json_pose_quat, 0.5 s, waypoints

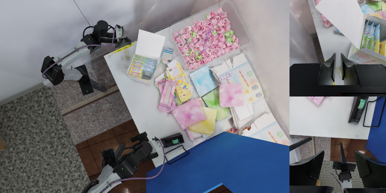R 272 -208 272, 49 9 -87, 18 -98 0, 86. L 385 385 218, 91 -26 -32, -27 -96 3, 13. Camera 339 -25 1284, 2 6 -100, 94 -33 0
{"right": {"position": [0.272, -0.208, 0.272], "rotation": [0.022, -0.962, -0.085, -0.258], "gripper": 0.086}, "left": {"position": [0.385, 0.385, 0.218], "rotation": [0.092, 0.807, -0.099, 0.575], "gripper": 0.013}}

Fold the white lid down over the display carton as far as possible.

{"right": {"position": [0.271, -0.208, 0.272], "gripper": 0.087}, "left": {"position": [0.401, 0.402, 0.235], "rotation": [0.077, 0.772, -0.089, 0.625]}}
